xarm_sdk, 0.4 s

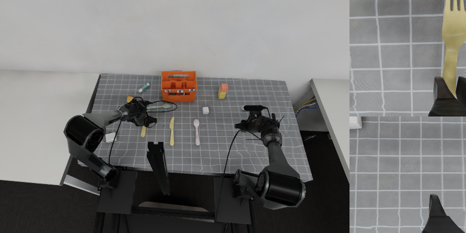R 252 -324 139, 42 1 -91, 5 -100 1, 34. L 264 177 66, 16 1 -99, 2 -100 -1, 15. Camera -165 -7 941, 49 3 -87, 7 -100 1
right.set_servo_cartesian([252.5, -324.3, 139.3, 179.5, -24.6, 3.0])
right.set_gripper_position(287)
left.set_servo_cartesian([264.0, 176.6, 65.9, -179.5, -9.3, 1.0])
left.set_gripper_position(124)

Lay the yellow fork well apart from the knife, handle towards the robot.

right.set_servo_cartesian([252.7, -324.4, 139.3, 179.4, -24.6, 3.0])
right.set_gripper_position(283)
left.set_servo_cartesian([243.7, 214.6, 48.9, -179.6, -9.6, 2.3])
left.set_gripper_position(0)
